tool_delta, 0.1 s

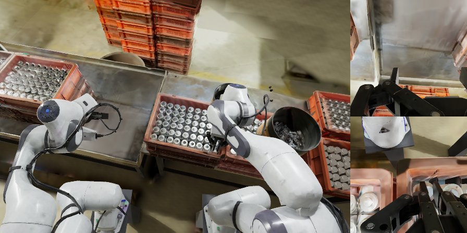R 215 903 328, -11 89 -44, -97 -1 22, 14. L -365 804 452, 4 89 46, -100 1 7, 88. Camera 1192, 1 87 49, 100 -1 0

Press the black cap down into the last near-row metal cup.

R497499508502504501486
